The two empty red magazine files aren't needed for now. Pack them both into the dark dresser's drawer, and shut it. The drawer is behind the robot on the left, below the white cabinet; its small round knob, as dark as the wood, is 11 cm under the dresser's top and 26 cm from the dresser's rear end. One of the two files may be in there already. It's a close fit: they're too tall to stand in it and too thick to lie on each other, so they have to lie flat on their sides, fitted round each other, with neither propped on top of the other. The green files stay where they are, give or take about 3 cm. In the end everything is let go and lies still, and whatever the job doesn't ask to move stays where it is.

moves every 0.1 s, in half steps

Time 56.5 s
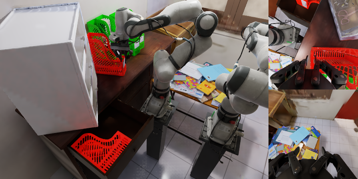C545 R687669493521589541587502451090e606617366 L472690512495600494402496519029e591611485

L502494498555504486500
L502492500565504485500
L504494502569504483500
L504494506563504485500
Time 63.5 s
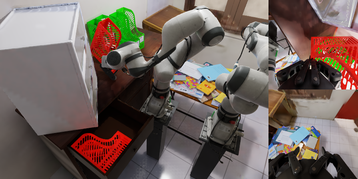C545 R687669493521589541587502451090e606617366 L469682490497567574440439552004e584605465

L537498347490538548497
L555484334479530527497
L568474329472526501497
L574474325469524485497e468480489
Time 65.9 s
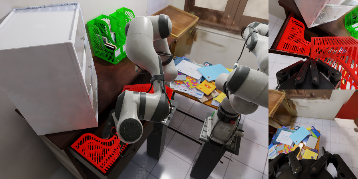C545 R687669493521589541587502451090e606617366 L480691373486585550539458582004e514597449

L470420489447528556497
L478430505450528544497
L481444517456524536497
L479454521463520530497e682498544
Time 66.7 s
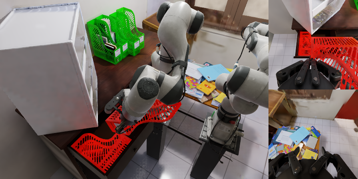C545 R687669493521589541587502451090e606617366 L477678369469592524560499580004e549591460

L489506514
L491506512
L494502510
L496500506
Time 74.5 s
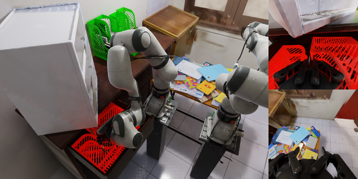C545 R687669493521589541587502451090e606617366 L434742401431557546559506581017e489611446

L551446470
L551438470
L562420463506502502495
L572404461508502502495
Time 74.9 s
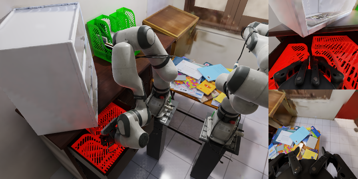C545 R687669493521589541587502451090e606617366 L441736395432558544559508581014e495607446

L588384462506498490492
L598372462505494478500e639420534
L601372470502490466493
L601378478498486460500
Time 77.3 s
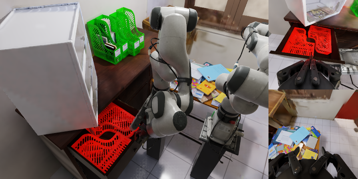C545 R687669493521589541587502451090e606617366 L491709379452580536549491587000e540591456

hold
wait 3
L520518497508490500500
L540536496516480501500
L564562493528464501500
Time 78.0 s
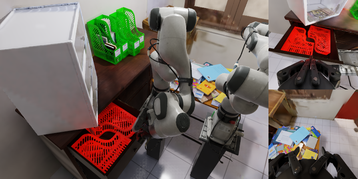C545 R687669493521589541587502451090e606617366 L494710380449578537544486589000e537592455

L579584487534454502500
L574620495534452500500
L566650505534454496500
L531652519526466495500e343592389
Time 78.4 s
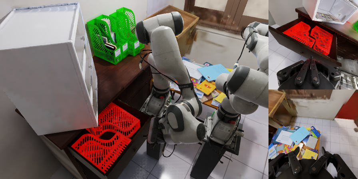C545 R687669493521589541587502451090e606617366 L504723382438569538521469592000e521597444

L503646530518478495500e362590410
L479614531508488496500
L467582529
L457548530
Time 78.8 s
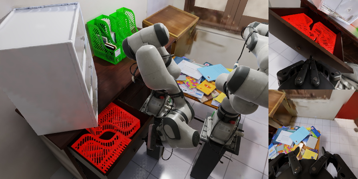C545 R687669493521589541587502451090e606617366 L502738387437567540515460590000e507606435

L449524532494498504500e467500527
L426514547494498510500e480486541
L403512566493498514500
L382510585495498516500
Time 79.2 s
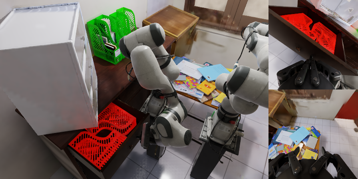C545 R687669493521589541587502451090e606617366 L492740394436565541516459590000e503606438

L370508596495498518500
L365508602495498520500
L365506602495496520500
L367506602495496520500
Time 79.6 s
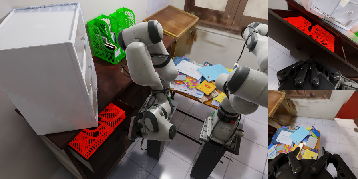C545 R687669493521589541587502451090e606617366 L472741407431558543521458588000e501604445

L371506600495496520500
L378506597495496518500
L384506593495496516500
L402506580495496514500
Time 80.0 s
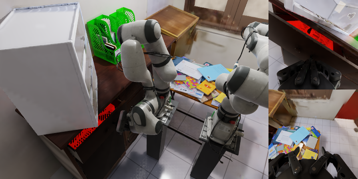C545 R687669493521589541587502451090e606617366 L453741421426550545525458587000e499603450

L417506566493496512500
L444506550494496508500
L462506534492496504500
L475506525492494502500
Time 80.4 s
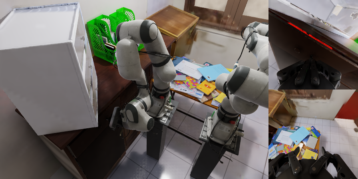C545 R687669493521589541587502451090e606617366 L443741428424546546527458587000e497603453

L479508521490494500500
L477508523490494500500
L475508523490494500500
L483508519492494500500
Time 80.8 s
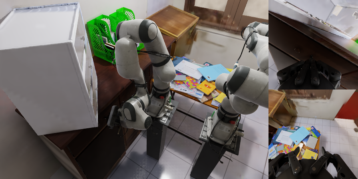C545 R687669493521589541587502451090e606617366 L440741431424546546527458587000e497603454

L491508512492494498500
L498506508492494498500
L498506508492496498500
L498506508492496498500
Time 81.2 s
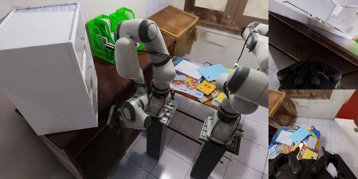C545 R687669493521589541587502451090e606617366 L439741431424546545527459587000e497603454

L498506508492496500500
L498504510492496500500
L498504510494496500500
L498504510
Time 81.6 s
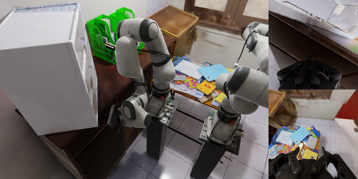C545 R687669493521589541587502451090e606617366 L439742431423547542524460589000e498602455

L498502510
L498502510
L498502510
L498502510
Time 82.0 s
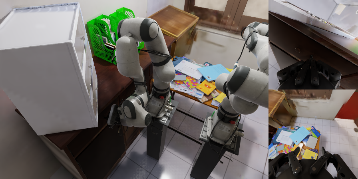C545 R687669493521589541587502451090e606617366 L439742431422548542524461589000e499601455

L518496495498502500531
L539492478498502500531
L566482461498504500540
L591474444500504500540
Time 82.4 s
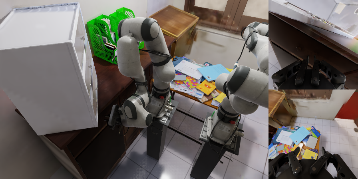C545 R687669493521589541587502451090e606617366 L442741429423549542524461589028e500601455

L595470436500502502540
L589468438502500504540
L564476457502500504540
L541484476502500502538
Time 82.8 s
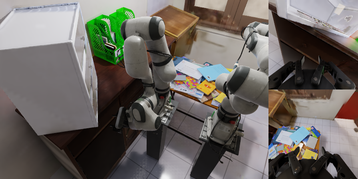C545 R687669493521589541587502451090e606617366 L452738422423548541524462589067e505599452

L527492487502502500528
L522496493502504500518
L522498493502504500509
L522498493
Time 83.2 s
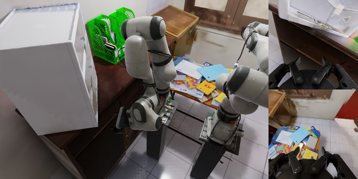C545 R687669493521589541587502451090e606617366 L452737422423548542524462589090e505599452

L520498491
L517500489
L508502490
L502504496
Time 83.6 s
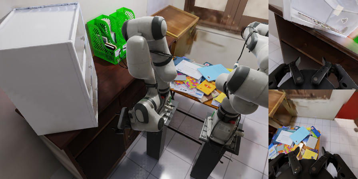C545 R687669493521589541587502451090e606617366 L455736421422547542525461589090e506599451

L500506500
L500506502
L500506502
L500504502
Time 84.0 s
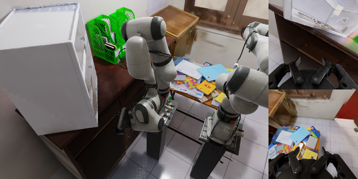C545 R687669493521589541587502451090e606617366 L455737420423547542525461589090e505599450

hold
hold
hold
hold
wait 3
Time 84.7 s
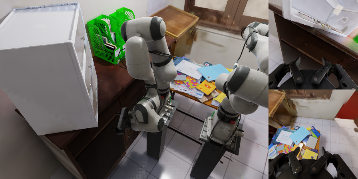C545 R687669493521589541587502451090e606617366 L455737421423547543525461589090e505600450

hold
hold
hold
hold
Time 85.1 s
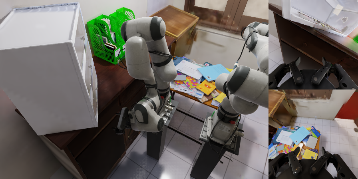C545 R687669493521589541587502451090e606617366 L455737421423547543525461589090e505600451

hold
hold
hold
hold
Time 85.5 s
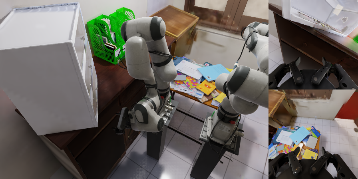C545 R687669493521589541587502451090e606617366 L455737421423547543525461589090e505600451

hold
hold
hold
hold
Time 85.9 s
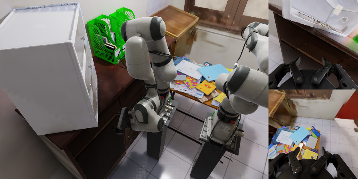C545 R687669493521589541587502451090e606617366 L455737421423547543525461589090e505600451

done
